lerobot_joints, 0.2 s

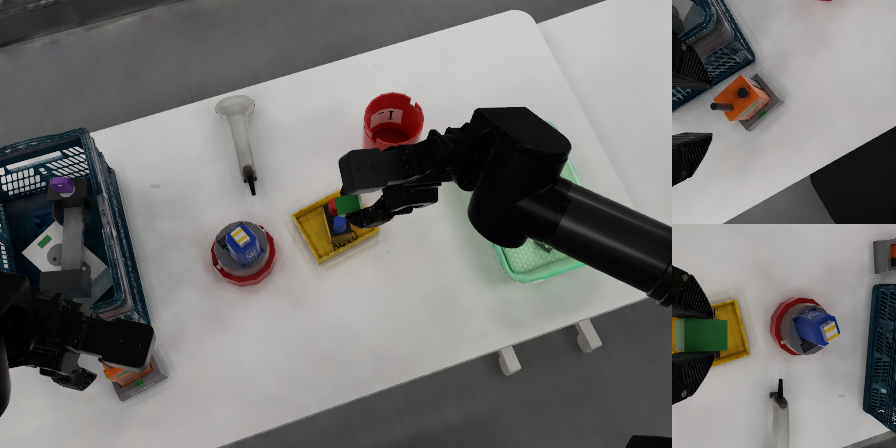R joints -47 -54 58 -101 -10 33 50, 508 -188 180, 25 45 -86, 97 -13 21, 26. L joints -114 48 -136 -115 17 26 -53, 415 222 199, 0 0 -100, -85 53 0, 38. Camera 129 -21 1166, 34 -12 -93, -34 -94 0
{"right_j1.pos": -47.1, "right_j2.pos": -53.6, "right_j3.pos": 58.1, "right_j4.pos": -101.3, "right_j5.pos": -10.1, "right_j6.pos": 33.4, "right_j7.pos": 49.9, "right_grip.pos": 25, "left_j1.pos": -113.7, "left_j2.pos": 48.0, "left_j3.pos": -135.7, "left_j4.pos": -114.9, "left_j5.pos": 16.8, "left_j6.pos": 25.5, "left_j7.pos": -52.6, "left_grip.pos": 37}

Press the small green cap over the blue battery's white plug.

{"right_j1.pos": -41.7, "right_j2.pos": -51.5, "right_j3.pos": 52.0, "right_j4.pos": -103.1, "right_j5.pos": -15.3, "right_j6.pos": 37.5, "right_j7.pos": 42.7, "right_grip.pos": 0, "left_j1.pos": -113.7, "left_j2.pos": 48.0, "left_j3.pos": -135.7, "left_j4.pos": -114.9, "left_j5.pos": 16.8, "left_j6.pos": 25.5, "left_j7.pos": -52.6, "left_grip.pos": 37}
